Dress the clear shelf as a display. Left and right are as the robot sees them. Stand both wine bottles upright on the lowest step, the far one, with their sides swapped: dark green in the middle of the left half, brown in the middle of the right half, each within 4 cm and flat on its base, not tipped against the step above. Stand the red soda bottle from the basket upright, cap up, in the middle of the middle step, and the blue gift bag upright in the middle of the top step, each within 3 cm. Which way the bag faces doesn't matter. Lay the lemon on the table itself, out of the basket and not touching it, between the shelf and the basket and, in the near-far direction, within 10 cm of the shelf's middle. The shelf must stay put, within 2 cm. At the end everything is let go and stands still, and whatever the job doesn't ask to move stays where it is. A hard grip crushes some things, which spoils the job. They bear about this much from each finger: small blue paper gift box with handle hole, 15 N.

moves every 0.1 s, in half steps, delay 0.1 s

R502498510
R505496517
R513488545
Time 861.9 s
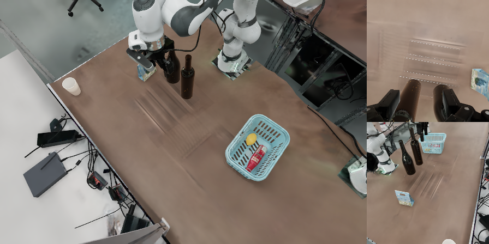C567 R474710401505600502424502565065e560650479

R522480571499500503500
R535468611
R549460642498498505500
R560454663499496507500
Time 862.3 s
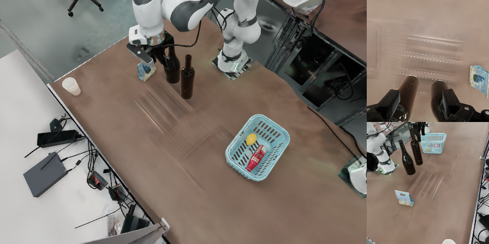C567 R474709406505600502425502566065e562649482

R565454670497496508500
R565462653497496508500
R558472632498496505500
R545486598
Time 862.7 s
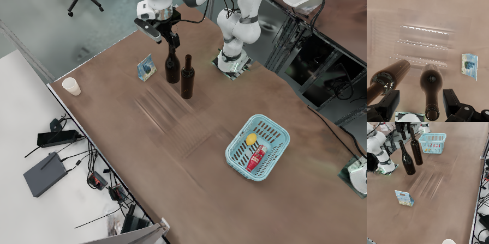C567 R481701430502600500425502566065e575648498

R533494571
R518500542
R511504526
R508502518
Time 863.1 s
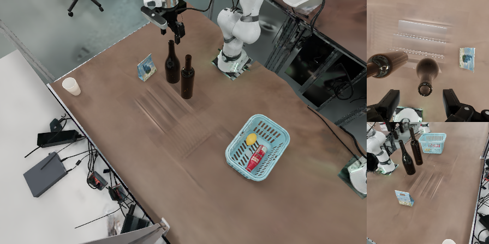C567 R485699439501600498424502565065e581649506

R505502517
R505498515
R505498515
R506498513
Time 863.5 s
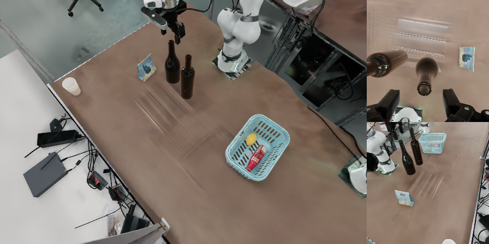C567 R485700440501600499424502565065e582649506

R507498510
R508498508
R506498504
R504498500
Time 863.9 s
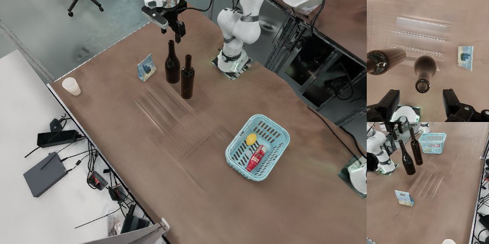C567 R486700441501600500423501564065e582649506

hold
hold
hold
hold
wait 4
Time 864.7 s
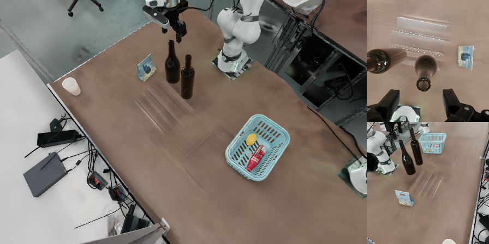C567 R487700441501600500423500564065e583649507

hold
R496514500500502500483
R495526498500502500483
R495548498500502500483
R492566497499502503495
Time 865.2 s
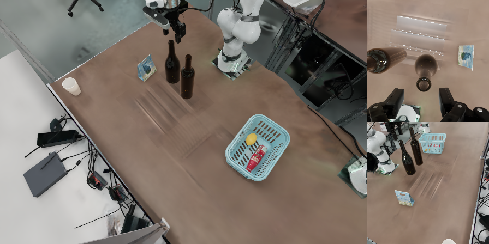C567 R487701441501600500423501564051e583649507

R493568499
R494566501
R497550503
R499534503
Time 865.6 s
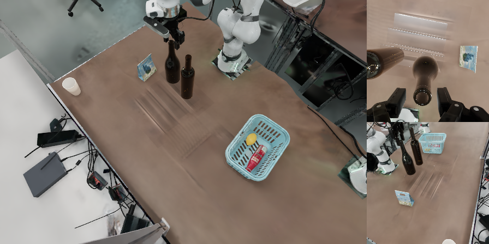C567 R486711441501600502423500563048e583649507

R500518504495504502500
R500506504495504504500
R500500504495504504500
R499498503495504504500
